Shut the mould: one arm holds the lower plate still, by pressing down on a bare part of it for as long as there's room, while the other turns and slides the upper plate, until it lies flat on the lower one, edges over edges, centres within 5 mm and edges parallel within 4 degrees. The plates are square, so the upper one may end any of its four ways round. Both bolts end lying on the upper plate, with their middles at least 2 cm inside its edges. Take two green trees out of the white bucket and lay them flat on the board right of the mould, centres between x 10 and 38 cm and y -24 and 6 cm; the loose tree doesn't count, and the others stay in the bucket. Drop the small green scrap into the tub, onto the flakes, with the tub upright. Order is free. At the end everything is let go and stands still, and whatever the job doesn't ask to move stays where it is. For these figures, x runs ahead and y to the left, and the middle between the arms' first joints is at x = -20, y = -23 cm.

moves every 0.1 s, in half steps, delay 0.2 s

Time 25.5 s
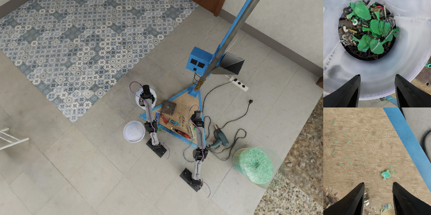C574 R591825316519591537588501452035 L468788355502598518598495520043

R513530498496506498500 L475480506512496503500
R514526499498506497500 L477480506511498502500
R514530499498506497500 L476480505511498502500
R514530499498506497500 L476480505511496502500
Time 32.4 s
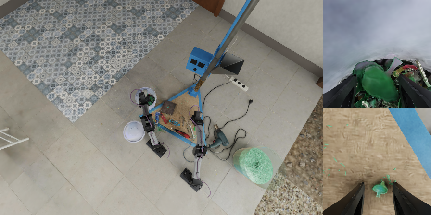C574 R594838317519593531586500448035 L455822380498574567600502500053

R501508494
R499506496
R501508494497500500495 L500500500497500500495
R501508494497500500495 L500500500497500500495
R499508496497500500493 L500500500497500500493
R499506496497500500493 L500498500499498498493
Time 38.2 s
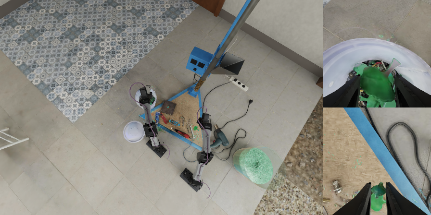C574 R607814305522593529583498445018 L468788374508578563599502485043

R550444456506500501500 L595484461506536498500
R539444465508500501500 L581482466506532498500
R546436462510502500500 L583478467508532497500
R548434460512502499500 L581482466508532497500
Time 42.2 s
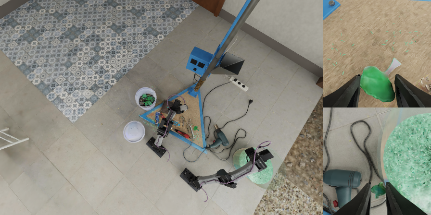C574 R694780232543588519547496412018 L563826340564575517519505402043

R572498463514512482500 L512540476495504496500
R557488473513508483500 L510536476493502497500
R562484470513510481500 L507530475492502499500
R565482468514510478500 L504524478493502497500
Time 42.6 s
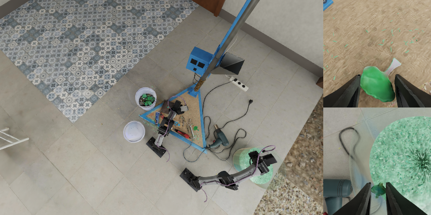C574 R703782225548586518541496409018 L564830340565574516518506402043

R573488462515512477500 L503524480493502497500
R556488472513508481500 L501524477492502499500
R559494469514510478500 L500522476492502499500
R560508474514508478500 L500516476492502499500
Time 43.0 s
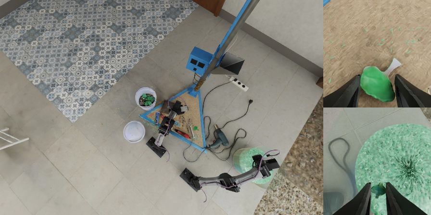C574 R711783220554583517535496407018 L565832340565574517518507402043

R554510479513508481500 L500514476492502499500
R545512487512504479500 L500514476490502500514
R541520492512502479500 L500514476490502500509
R527520500511500485500 L501512477492502499500
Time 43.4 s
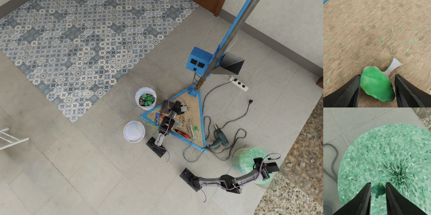C574 R719791213559579515529497404018 L565833340565574517518507402047

R525514504511498485500 L502490479492502499500
R530508508512498479500 L503466483494502499500
R522504506510498483500 L514442472497502500495
R515492507509498486500 L528420460501504502495
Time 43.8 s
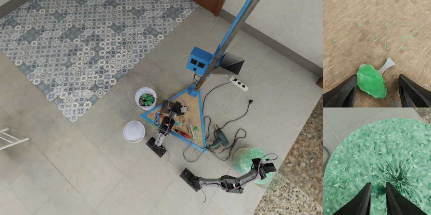C574 R721801212560579515528497404018 L564834337565575514518503402052

R516466508509498486500 L529420464
R516462508509498486519 L526436461503508515500
R509468506509498489519 L518462460501510532500
R507468507507498490512 L514478458500514544500
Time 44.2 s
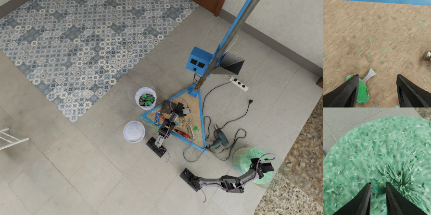C574 R722804212561578515528497404021 L570827331566575510514502401047

R505472504507498493500 L516476461504518546500
R498446501505498494500 L509486464504520549500
R493422500504498495500 L497498465501520553500
R486398498 L489510468500518554500
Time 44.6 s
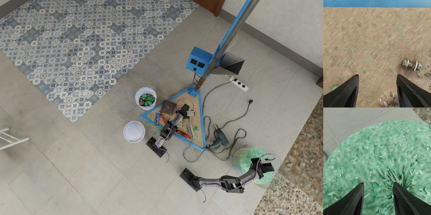C574 R723803212562576518529499404036 L577823322552586504503503400047

R483386497 L484518467498516551500
R476394495 L479516471498514546500
R476430495 L477506482500510534500
R474454494497500507500 L481502484502510533500
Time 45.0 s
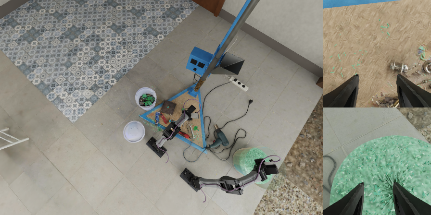C574 R723787213566572520529499404036 L581826317533594499493501400047

R474470494497500510500 L485498486501510532500
R476470495497500510500 L492498486502512530500
R479466495497500507500 L489498485501512529500
R483480497497500507500 L485498489500508524500
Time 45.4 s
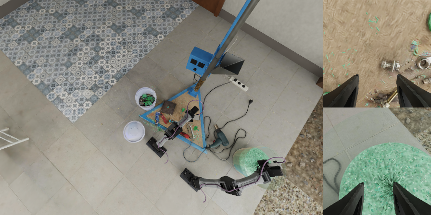C574 R721780212566572520529499404036 L581826314523597497489500401047

R485504496497500510500 L484496492500508524500
R486516498495500511500 L487496492502508523500
R492516499497500510500 L489496488502510526500
R493512500497500507500 L489496485502512526500
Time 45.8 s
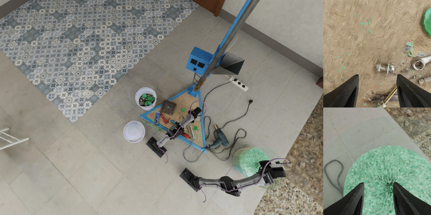C574 R720774212567572520529499404036 L583827312515599496485498401047

R496512501497500507500 L489496485500512527500
R496518501497500507500 L484494492502508523500
R498516501497500507500 L480494497501506519500
R501520502 L477492499501504514500
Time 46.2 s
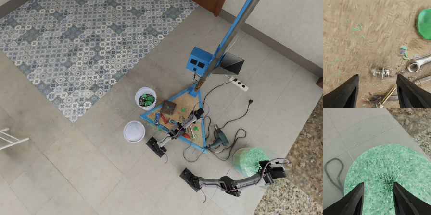C574 R719774211566573520529499404036 L585828310506600496480497402047

R501520502 L480492502501502512500
R501522502 L484492505503502510500
R500516500 L485492506503502508500
R500510500 L488494504502502506500
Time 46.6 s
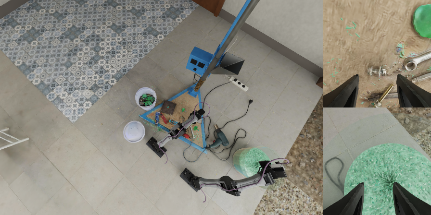C574 R719774211565574519529499404036 L584828309502600495479496402047

R500504500 L491496501
L494496502
L498496504
hold
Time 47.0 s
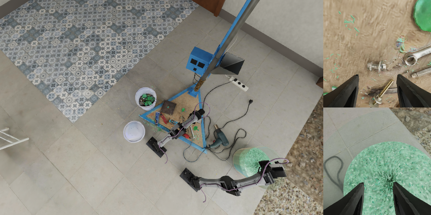C574 R719776211564574519529499404036 L583828309499600496478496402047

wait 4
L500516500
L500528500
L498532501
L497538500
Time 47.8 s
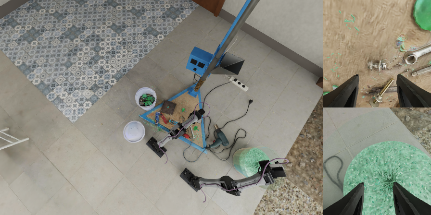C574 R719776211564575519529499404036 L583828309499600496478496403047

L494538499
L494538499
L494534499
L496532501
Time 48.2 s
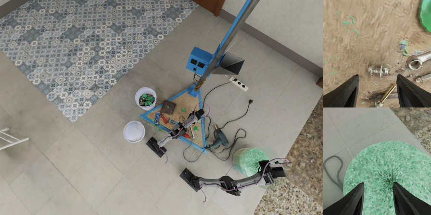C574 R719776211564575519529499404036 L583831309499600496478496403047

L496532501
L494534499
L494528499
L494522499
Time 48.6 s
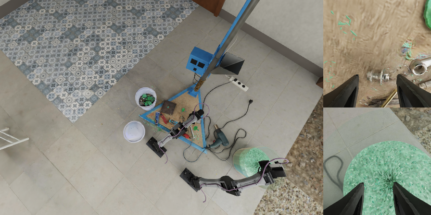C574 R719776211564575519529499404036 L583834310500600497478497403047

L494518499
L493514497
L493514497498500501495
L493512497498500501495
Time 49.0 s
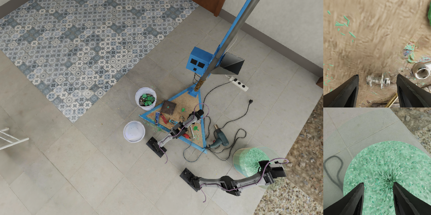C574 R719776211564575519529499404036 L583835310500600497478497403047

L496508501498500501490
L497504502500500500490
L498502501500500500490
L500500500500500500490
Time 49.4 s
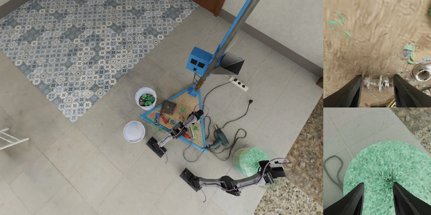C574 R719776211564575519529499404036 L582837309499600496478496403037

L500498500500500500490
L500498500500500500490
L500498500500500500495
L500498500500500500495
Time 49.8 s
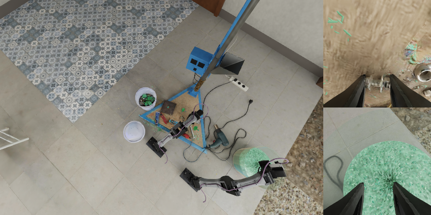C574 R719776211564575519529499404036 L582837309499600496478496403030

L500498500500500500495
L500498500500500500505
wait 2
L499482498
L499466498
L491438501
L486408508
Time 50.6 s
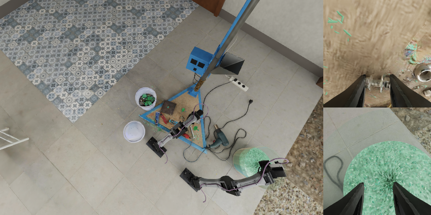C574 R719776211564575519529499404036 L582837309499600496478496403029

L463394524502490496500
L440386536505480494500
L424406542505470494500
L417436538504466495500
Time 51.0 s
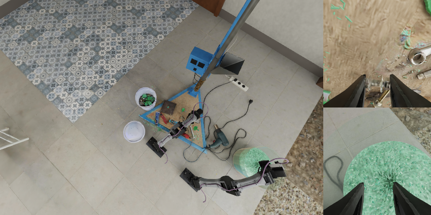C574 R719776211564575519529499404036 L577829312497600494481494402030

L421466527502466499500
L424480525500466500500
L429476532503464498500
L435470537508464494500
